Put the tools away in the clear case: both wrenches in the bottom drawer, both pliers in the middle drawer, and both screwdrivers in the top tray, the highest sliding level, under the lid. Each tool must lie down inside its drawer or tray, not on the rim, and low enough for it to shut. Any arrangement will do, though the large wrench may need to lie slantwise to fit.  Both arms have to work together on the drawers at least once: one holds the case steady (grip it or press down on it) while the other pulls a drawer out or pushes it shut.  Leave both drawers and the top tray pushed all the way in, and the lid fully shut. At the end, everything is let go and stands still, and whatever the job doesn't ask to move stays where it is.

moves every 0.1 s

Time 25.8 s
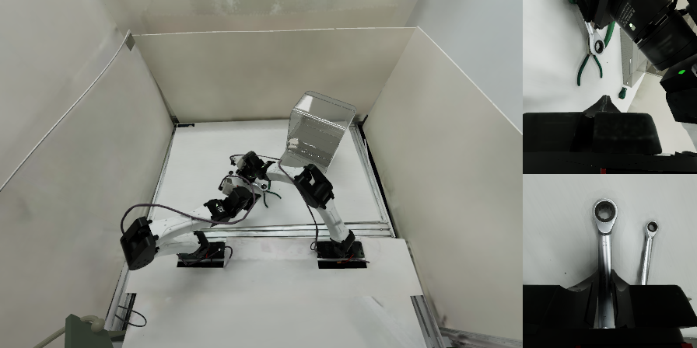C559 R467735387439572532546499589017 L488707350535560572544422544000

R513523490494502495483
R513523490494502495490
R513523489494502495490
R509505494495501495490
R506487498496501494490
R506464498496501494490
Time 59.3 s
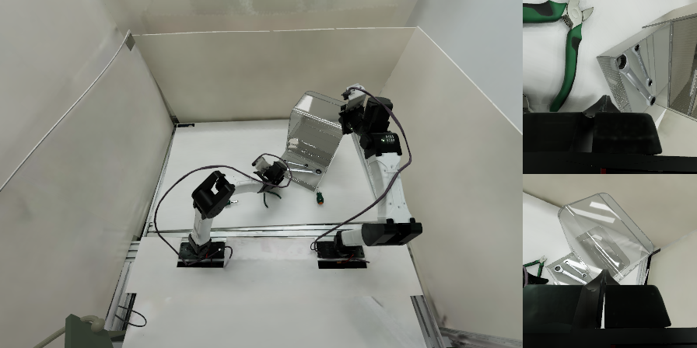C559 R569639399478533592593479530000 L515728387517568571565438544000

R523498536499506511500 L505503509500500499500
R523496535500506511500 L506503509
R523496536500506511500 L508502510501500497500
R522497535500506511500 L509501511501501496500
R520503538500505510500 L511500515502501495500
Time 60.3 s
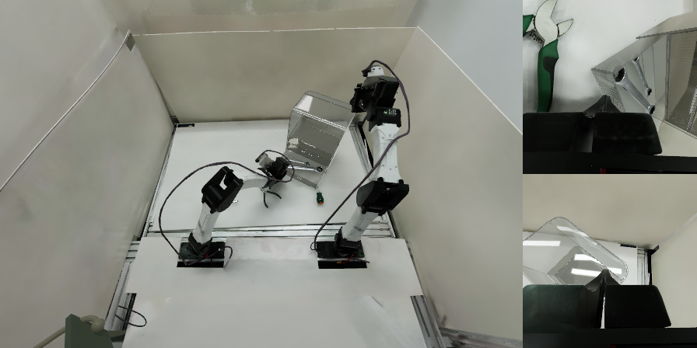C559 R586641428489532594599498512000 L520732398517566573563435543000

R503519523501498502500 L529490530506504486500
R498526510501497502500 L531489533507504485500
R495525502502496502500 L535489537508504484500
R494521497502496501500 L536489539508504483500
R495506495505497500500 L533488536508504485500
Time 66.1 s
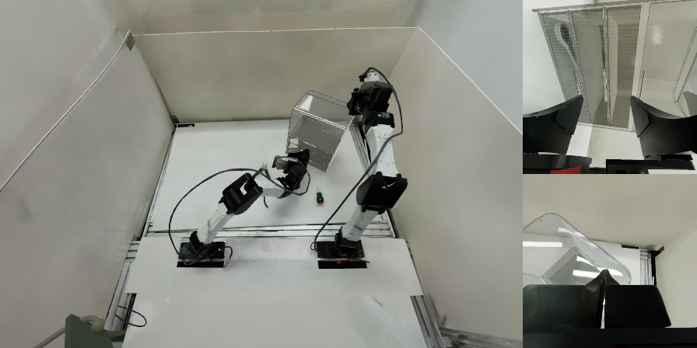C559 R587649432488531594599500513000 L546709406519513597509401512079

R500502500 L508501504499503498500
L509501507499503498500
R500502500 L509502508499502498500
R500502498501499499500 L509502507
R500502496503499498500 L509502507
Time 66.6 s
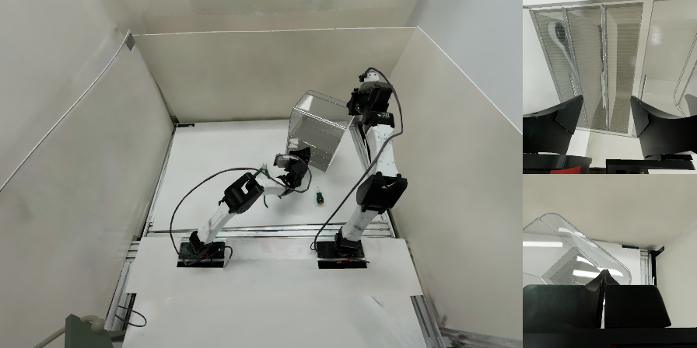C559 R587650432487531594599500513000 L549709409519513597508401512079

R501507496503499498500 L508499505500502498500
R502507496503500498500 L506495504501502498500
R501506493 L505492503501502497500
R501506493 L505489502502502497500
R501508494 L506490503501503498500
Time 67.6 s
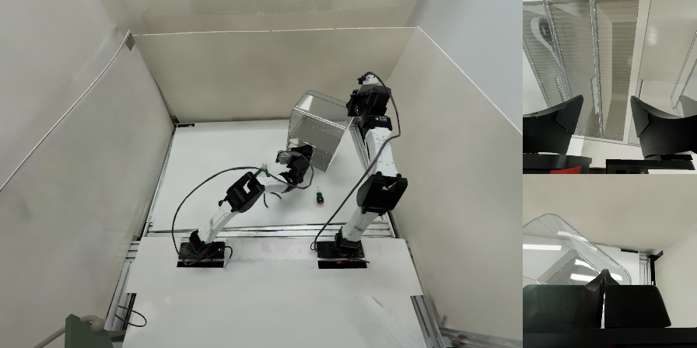C559 R587651433487526596599498514000 L551707413519511597505401510079

R502514496494501501500 L505498502500502500488
R502514496494501501500 L502497500500502500488
R502514496494501501500 L501494499500502500481
R502514496494501501500 L501493499499502500489
R502513496495501501500 L501494499499502501486
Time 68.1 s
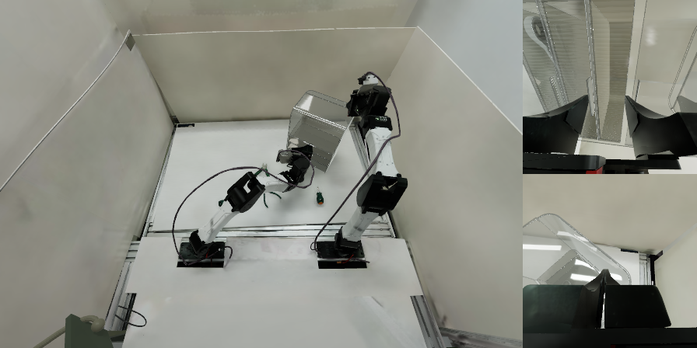C559 R587651433487526596599498514000 L552705414519510598504401509060

R502511497495501501500 L501495499499502502491
R501511497495501501500 L501496499499503502487
R500512497495501501500 L501498499498503502491
R500511498496501501500 L501498499498503502484
R500511498496501501500 L501498499498503502484
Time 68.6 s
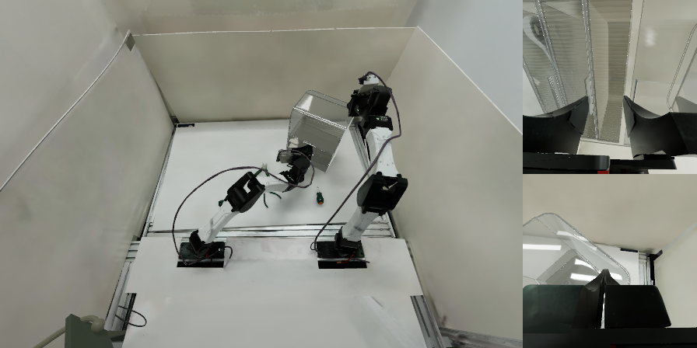C559 R588651433488527596599498513000 L552705414519509598504400509055

R500512498496501501500 L501498499498503502484
R500511498496501501500 L501498499498503502490
R500511498496501501500 L501498499498503502490
R500511498496501501500 L497498493498502502490
R500511498496501501500 L493499487
R500511498496501501500 L486499476
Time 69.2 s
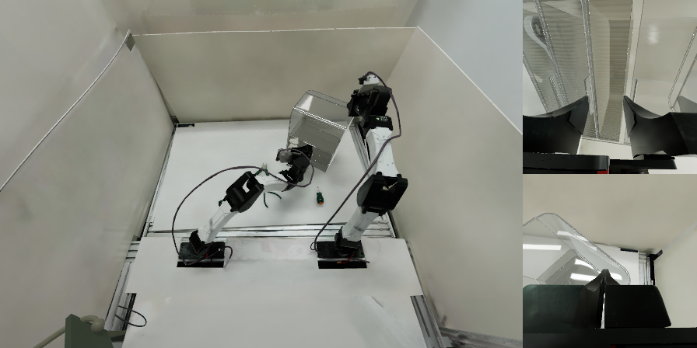C559 R588651433488527596599498513000 L551705413522512597505401511055

R500511498496501501500 L479499467
R500511498496501501500 L475499459
R499511498496500501500 L473499456
R499511498496500501500 L480499466502498499490
R499511498496500501500 L478498467503497499490
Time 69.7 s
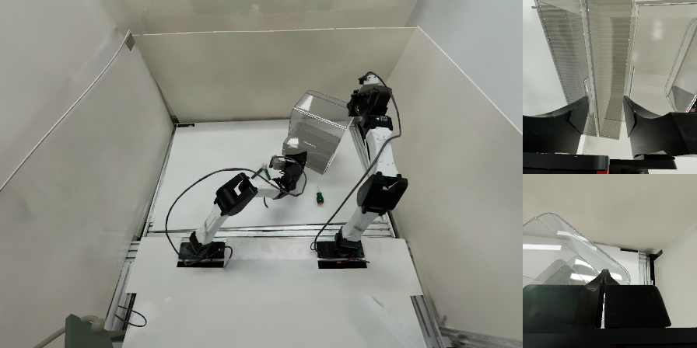C559 R588651433488527596599498513000 L543705401524514596507401513055

R499511498496500501500 L477498465503496499490
R499511498496500501500 L480498468503496499490
R499511498496500501500 L477499467502496499490
R499511498496500501500 L477498466503496499490
R499510498496500501500 L475498463502496499490
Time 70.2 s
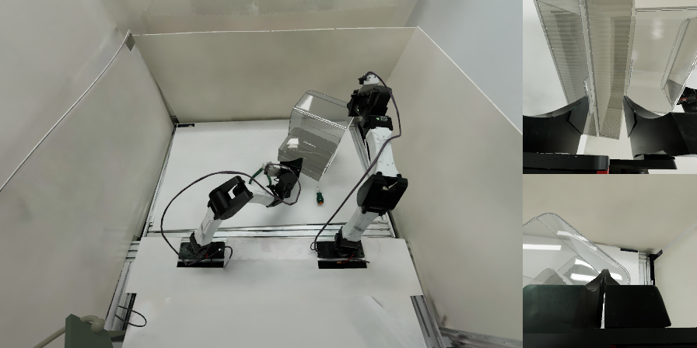C559 R588651433488527596599498513000 L537705391525514596507401512055

R499510498496500501500 L475498463502496499490
R499510498496500501500 L483498475503496499490
R499510498496500501500 L488498483503496499490
R499496495496500501500 L493497490503496499517
R499482491496500501500 L494497492503496499517
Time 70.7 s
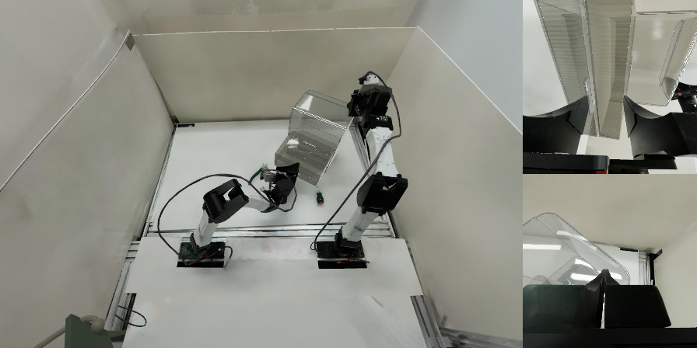C559 R588651432488529595599498513000 L533705385524514596507401513063

R499477491497500501500 L494497491503496499516
R499468492 L491496488503496498500
R499462494503499500500 L488495485503496498500
R500455498507499499500 L486494483503496498500
R501450501511499499500 L487490484504496497500
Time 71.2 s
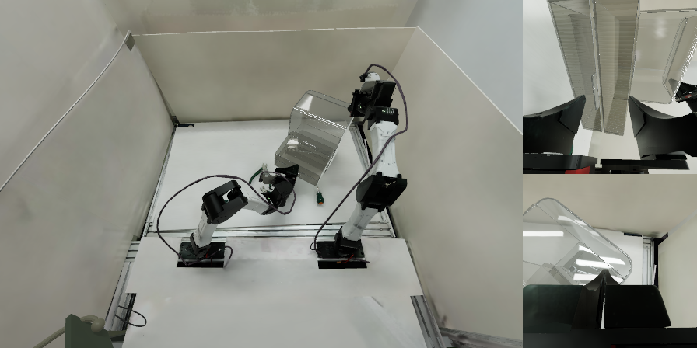C559 R587651427488543589599503512000 L531706382525516596510401514072

R501446503514499498500 L489490486504495496500
R501446505517499498500 L489489487504495496500
R501445509519499497500 L489488488504495495500
R501445510521499497500 L488486487504495494500
R501445511521499497500 L488485488504495494500
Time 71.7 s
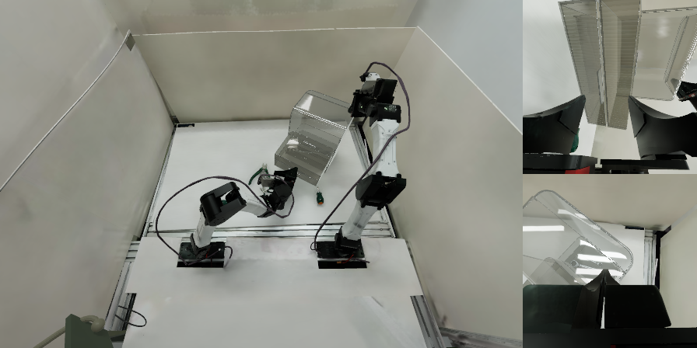C559 R588651425488548587599505512000 L529707379524516596512402514072

R501445512522499497500 L488486487504495494500
R501445512522499497500 L488487487504495493500
R501445512521499497500 L489487490504495493500
R501445512522499497500 L491487493504495493500
R501445512522499497500 L493486495505495493500
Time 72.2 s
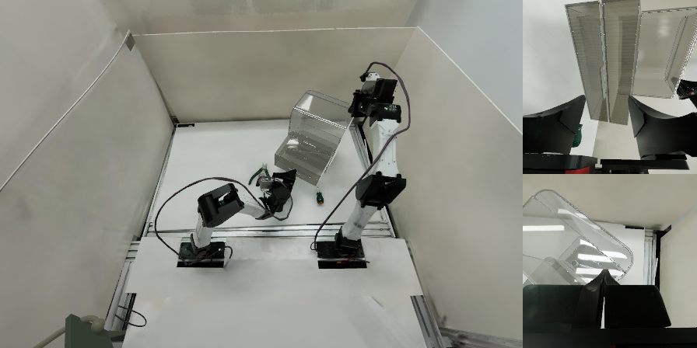C559 R587651425488548587599505512000 L528707376524517596513402514072

R501445513522499497500 L493485495505495492500
R501445513522499497500 L493485496505495492500
R501445513522499497500 L493486495504496493500
R501445513522499497500 L493487495504496493500
R501445513522499497500 L493487495504496493500
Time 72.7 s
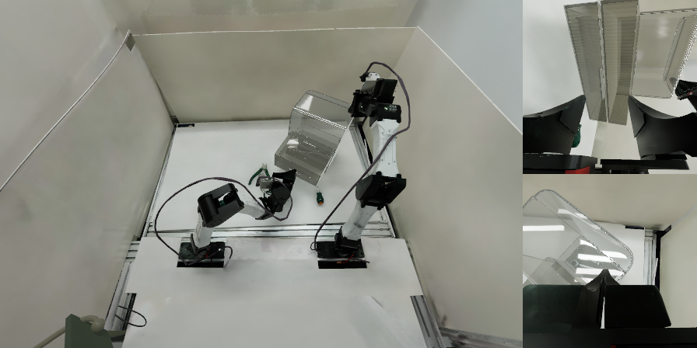C559 R587651425488548587599505512000 L528707376524516596512402514072

R501445513522499497500 L494487495504496493500
R501448513521499497500 L494487495504496493500
R501455512519499497500 L495487495504496493500
R501461511517499497500 L495487495504496493500
R501463511516499497500 L494487495504496493500
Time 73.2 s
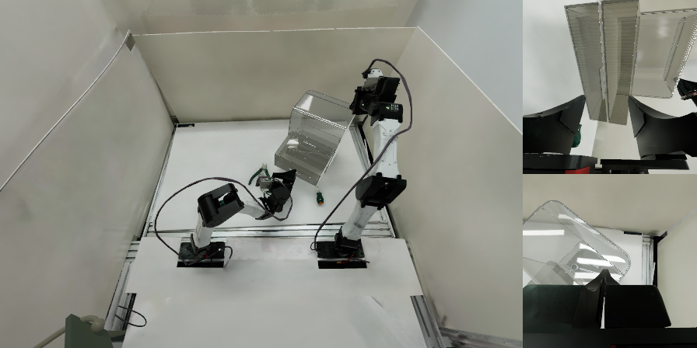C559 R588647426488544589599504512000 L528707376524516596512402514072

R501463511516499497500 L494487496504496493500
R501463511516499497500 L494487496504496493500
R500464511516499497500 L494487495504496493500
R501465511516499497500 L495487495504496493500
R501466510515499498500 L495487495504496493500
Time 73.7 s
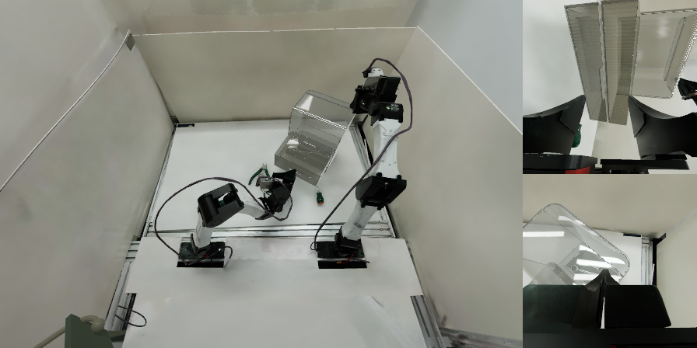C559 R588645426488542590599503512000 L528707376524516596512402514072

R500468509514499498500 L495487495504496493500
R500469509514499498500 L495487495504496493500
R500469509514499498500 L495487495504496493500
R500469509514499498500 L494487495504496493500
R500470509513500498500 L494487496504496493500
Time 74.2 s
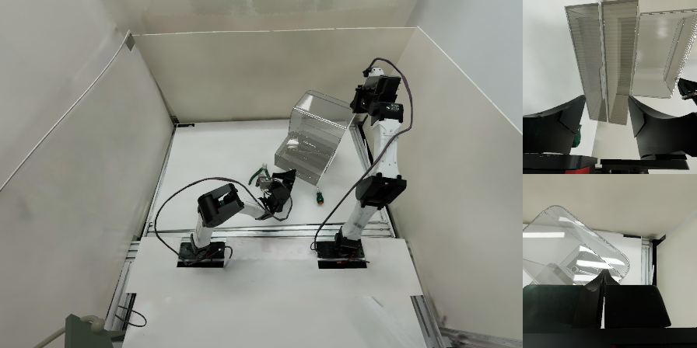C559 R588645426488542590599503512000 L527707376524516596512402514072

R501470508513500498500 L495487496504496493500
R501470508513500498500 L495486498504496493500
R501470508513500498500 L496487497504496494500
R501470508513500498500 L496487497503497494500
R501470508513500498500 L496488497503497494500
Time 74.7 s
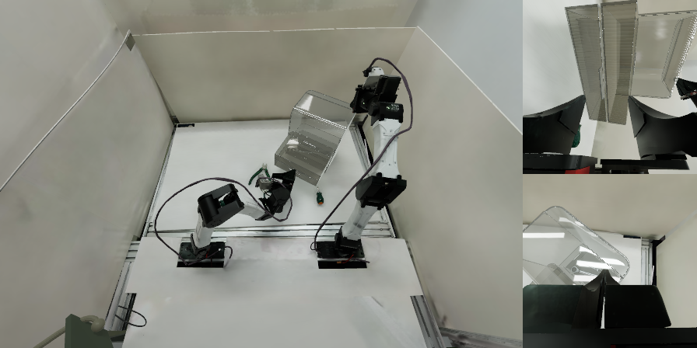C559 R588644427488541590599503512000 L527707376523515596511401513072

R500471508513500498500 L496488497503497494500
R500474506511500498500 L496489497503497494500
R500478504509500498500 L496489497503497494500
R500481502508500498500 L496489497503497494500
R500481502507500498500 L496490498503497494500
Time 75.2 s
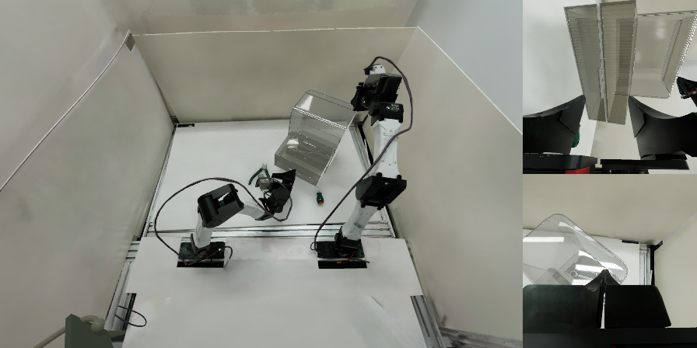C559 R588642428488537592599502512000 L527706376523515596510401513072

R500482502507500498500 L496489497503497494500
R499483501507500499500 L497490498503497495500
R500485502506500499500 L497491498503498495500
R499485502506500499500 L497491499503498496500
R499486501506500499500 L497492499502498496500
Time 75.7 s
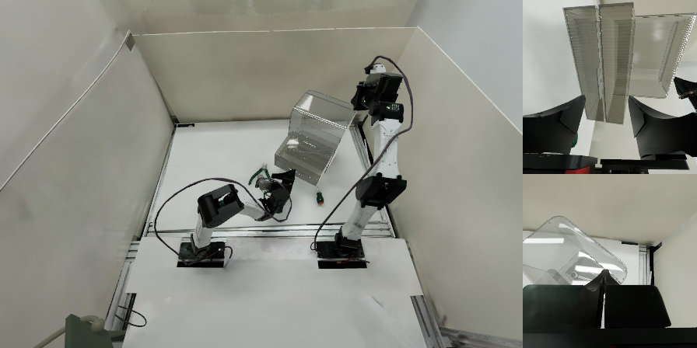C559 R588641428488536593599502512000 L527706376522514596509401512072

R500486501506500499500 L498492499502498496500
R500486501506500499500 L498492498502498496500
R499486501505500499500 L498493498502498497500
R499487501505500499500 L497493499502498496500
R504486486504500499514 L490494496504502501500
R508486472502500500507 L482495494505507505500
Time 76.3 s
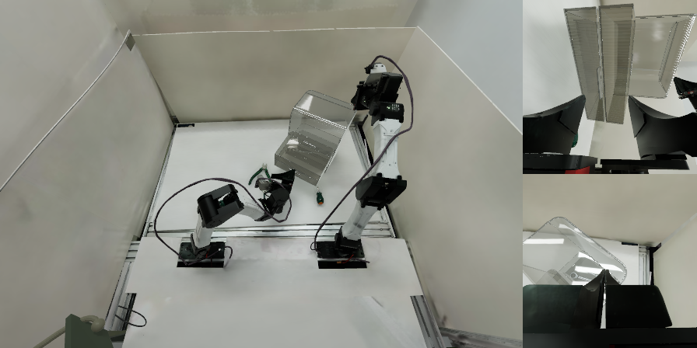C559 R588641427488535593599502512005 L526706375523514596510401512072

R509486467501500500506 L481495492506509507500
R510486460500500500500 L481492494507512509500
R508492459498499500500 L482490495508514509500
R506503465495499500500 L485493494508513509500
R506511464493499500508 L484494493508514510500
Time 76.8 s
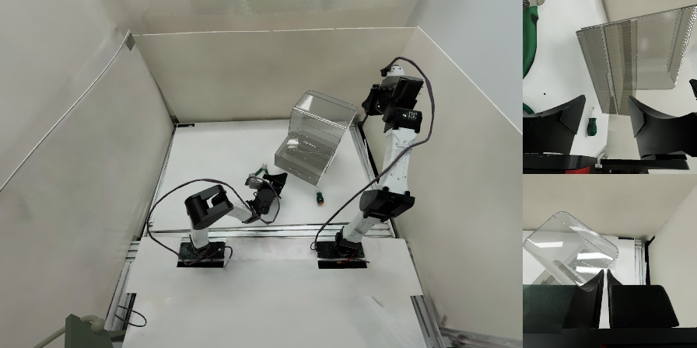C559 R593633412490535593600503509005 L516707373532514594524403507072

R506515462493498500509 L485494492509516511500
R504518466493498500507 L486494492508515510500
R501520464493498500507 L485493492509515510500
R496523465494497499506 L486492491510516511500
R495526470494497499500 L488495490509515510500
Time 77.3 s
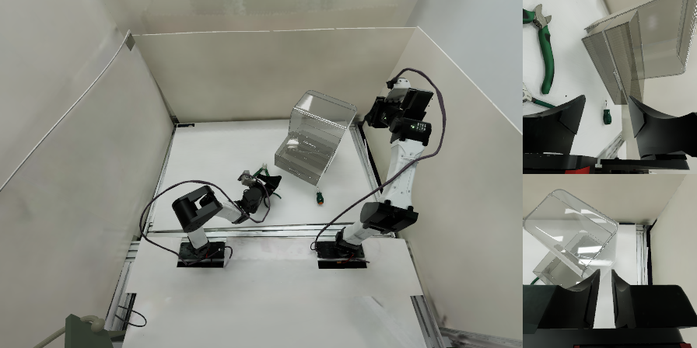C559 R595639398491542590599507507018 L508708370543516589538408498072

R493532473494498499505 L485495491509516511500
R491534477495498499505 L485495490509517511500
R492534483495498499500 L487496491509516511500
R491533486497498498505 L485499489509516512500
R490533489498499498505 L486503487508517514500
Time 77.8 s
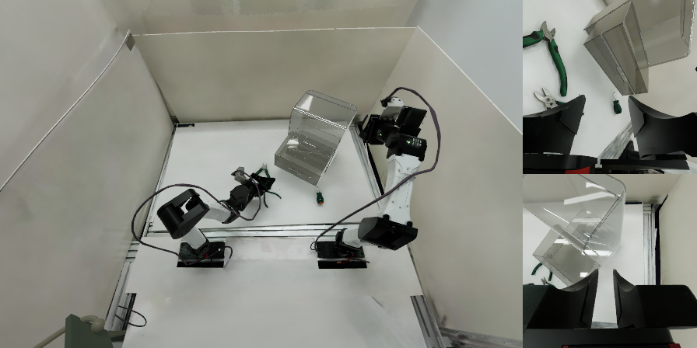C559 R592650387489550586599510506025 L500707369554516583548413485072

R491533491 L486506488507516514500
R489533491499499498505 L484505488507516515500
R489533492499500498505 L484506487507518515500
R490531493 L485508487506516514500
R490533492498501499505 L483510486506517515500
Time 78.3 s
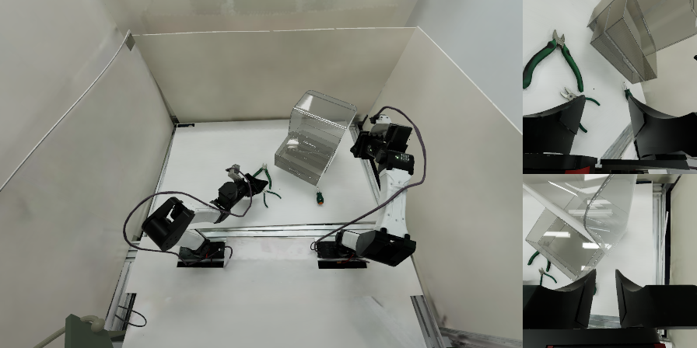C559 R587663380488554583599511507031 L492707367563519575557422473072

R490534491498501499505 L483511485506518516500
R491532493 L484512486505517515500
R489535491498501499505 L483511486506517515500
R489536491498502500505 L484513484506519516500
R490534492 L485513485505517515500
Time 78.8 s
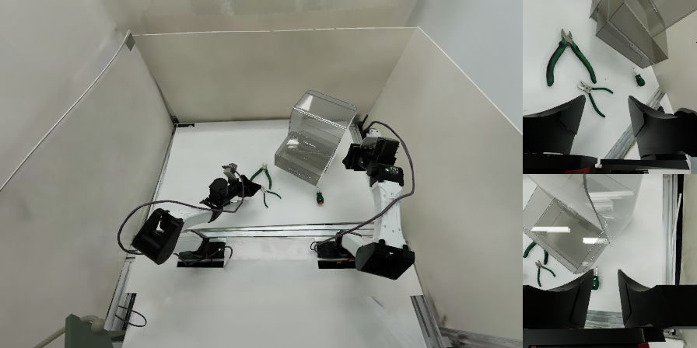C559 R582675373488558580599512506039 L483708364570526567563434460072

R490536490498502500505 L483512485506518515500
R490536490498502500505 L483511485506519516500
R490534492498502500500 L485509488505517514500
R490536491497502500505 L484506489506518514500
R490538490497502500505 L485502490508520514500
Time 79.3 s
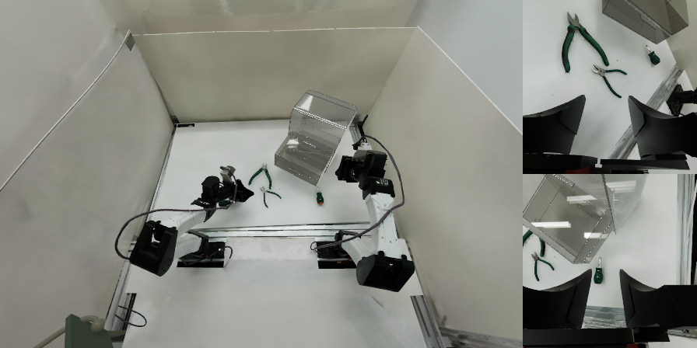C559 R577687367488562578599514504046 L475713360573538557567446450072

R491536491497502500500 L486498494508518512500
R489538489497502500505 L485497493509519513500
R489537489497502500505 L484499491508520513500
R490535491497502500500 L486499492508518512500
R490537489496503500505 L484499492508519512500
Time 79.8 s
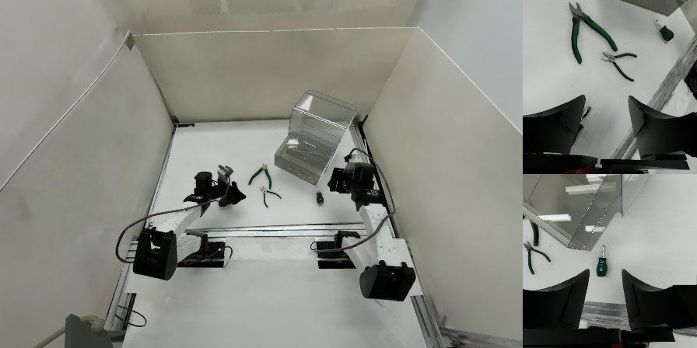C559 R572700360487566574599516503053 L467714358575547548566460437072

R490539489497503500505 L483500490507520513500
R491537489497503500500 L484499492507518511500
R491539487497503500505 L483500492507519512500
R490538488497503500505 L483503490506520512500
R490536490497503500500 L485502491505518510500
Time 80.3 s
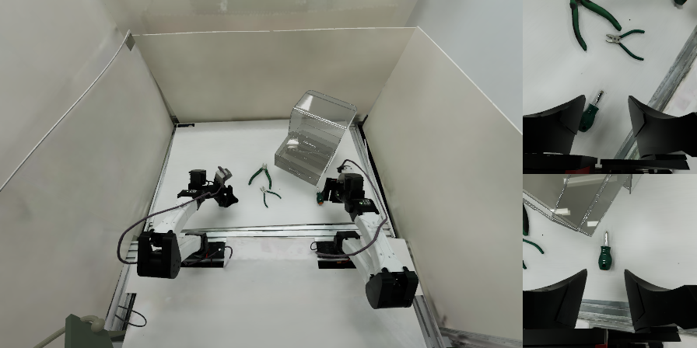C559 R567713353486570570598518501061 L458715355573556539560475425072

R495526494498503499500 L482502491506519512500
R500514501500503499500 L479504489506521513500
R503507504501503499500 L485502492505518509500
R502507503 L484502493504517509500
R502508502 L486503492504517509500
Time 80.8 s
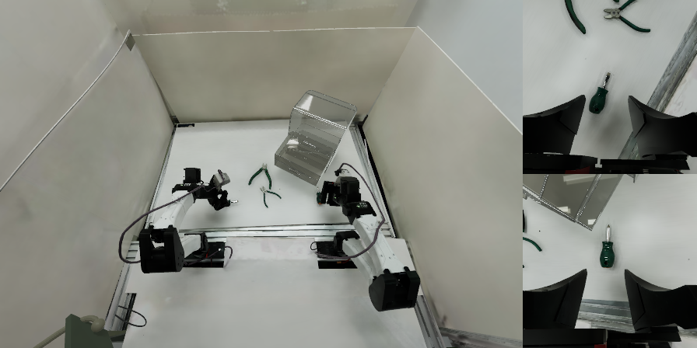C559 R566716352487570570598519500061 L451716352569566530550487414072

R502508502 L484502494504516509500
R502508502 L488501498503512507500
R502508502 L489502498503511506500
R502508502 L490502499502509506500
R502508502 L489502500502508506500
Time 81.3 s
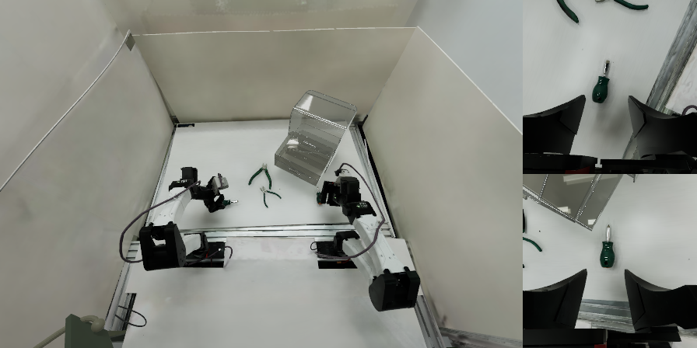C559 R566716352487570570598519499061 L446717349567570524540494408072

R502508502 L489501501502508506500
R501509502 L489501501502507505500
R502509502 L489501501502507505500
R502508502 L491501502501506504500
R502509502 L495501502501505503500
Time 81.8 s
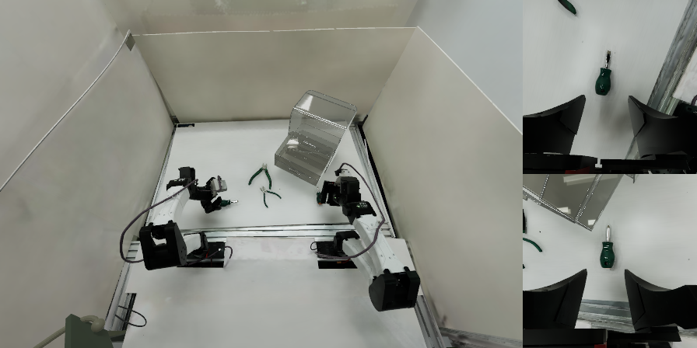C559 R566715352487570570598519499061 L442717349563574523534500406072

R502509501 L497500503500504502500
R502509501 L498500504
R502509501 L499499504
R501509501 L500499505
R501509501 L500499505
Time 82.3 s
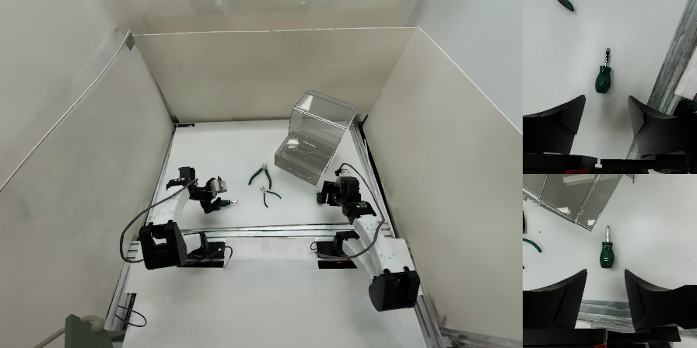C559 R566716352487570570598519499061 L442717348562575522532501405072

R501508501 L500499505
R501507501 L500499505
R501507501 L500499505
R500506500 L500499505
R500505501 L500499504
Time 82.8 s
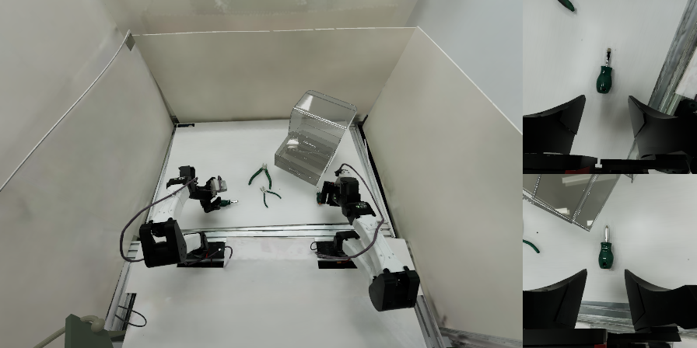C559 R567716353488570571598518498061 L442717349562575521531500405072

R500505501 L501499502
R500505500
R500505500
R500505500
R500505500
R500505500
R500505500
R500505500
R500505500
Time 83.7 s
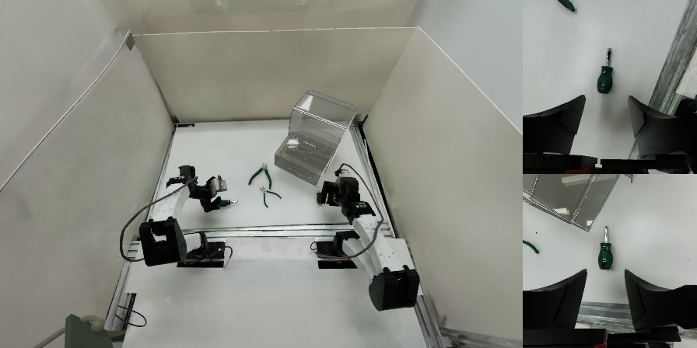C559 R567717353489570570598518498061 L442717350563575521531500405072

R500503499
hold
hold
hold
R497513508 L505506501500504498500
R494525516499501499500 L510512503500507498500
